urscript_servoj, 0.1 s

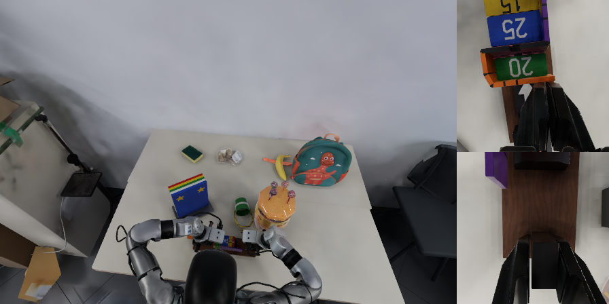R joints -49 -66 43 -12 17 35 63, 254 -136 25, 1 42 -91, 100 -3 0, 14. L joints -103 57 -94 -18 -57 40 -36, 239 31 61, -6 -39 -92, -99 15 -1, 0. Camera -78 -38 1030, 64 3 -77, 8 -100 3
servoj([-0.8591, -1.1533, 0.7581, -0.2011, 0.2920, 0.6083, 1.0999]) # right
rq_move(211) # right
servoj([-1.8015, 0.9910, -1.6396, -0.3216, -0.9987, 0.6982, -0.6307]) # left
rq_move(255) # left

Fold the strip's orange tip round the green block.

servoj([-0.8468, -1.1512, 0.7668, -0.1970, 0.2948, 0.6240, 1.0974]) # right
rq_move(255) # right
servoj([-1.7863, 1.0247, -1.6496, -0.3338, -0.9776, 0.6508, -0.6588]) # left
